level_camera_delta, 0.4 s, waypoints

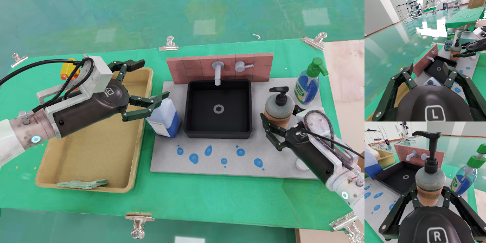R 132 623 329, -36 35 87, 92 0 38, 66. L -144 449 349, 71 38 59, 56 22 -80, 92. Camera 700, -17 88 45, 98 19 0

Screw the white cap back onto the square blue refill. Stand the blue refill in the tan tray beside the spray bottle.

R498501501499500501530 L497507496498494495502
